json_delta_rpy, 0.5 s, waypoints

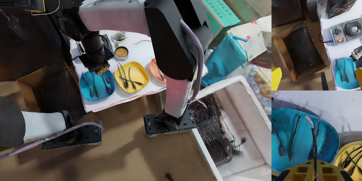R 222 64 82, -3 -2 -100, 47 -88 1, 2. L 278 236 307, 48 0 -88, 0 -100 -1, 94. Camera -80 4 552, 39 -12 -91, -14 -99 7

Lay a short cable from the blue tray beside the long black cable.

{"right": {"position": {"x": 136.0, "y": -156.8, "z": 15.7}, "rotation": {"roll": 1.5, "pitch": -0.9, "yaw": 39.5}, "grip": 0.00}, "left": {"position": {"x": 0.0, "y": 0.0, "z": 0.2}}}
